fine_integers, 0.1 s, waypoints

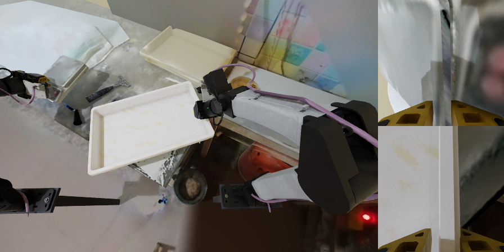R 316 -234 82, 39 33 -86, 27 -93 -24, 19. L 446 413 126, 74 -27 -62, -58 21 -79, 14. Camera -21 -177 615, 46 -1 -89, -2 -100 0
31563,-23396,8180,-27577,-3009,-6238,1900,44559,41276,12637,-14016,20043,-9739,1412

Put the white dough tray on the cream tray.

32404,-22228,13668,-26469,-2820,-6956,0,44386,41319,12357,-14047,20077,-9629,0
